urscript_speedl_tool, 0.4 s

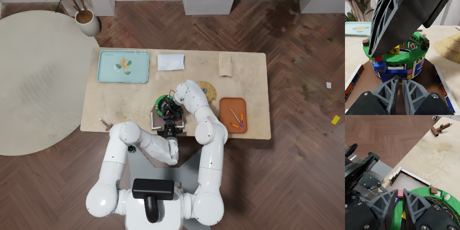R -60 1291 339, -52 77 -36, -55 1 83, 9. L -36 1347 320, -5 50 87, 100 0 6, 5. Camera 1398, -1 97 26, 100 1 0

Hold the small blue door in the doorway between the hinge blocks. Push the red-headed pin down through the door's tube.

speedl(in_tool([-0.010, 0.000, 0.012, 0.00, 0.00, 0.00]), a=5) # right
rq_move(255) # right
speedl(in_tool([0.000, 0.000, 0.000, 0.00, 0.00, 0.00]), a=5) # left
rq_move(255) # left
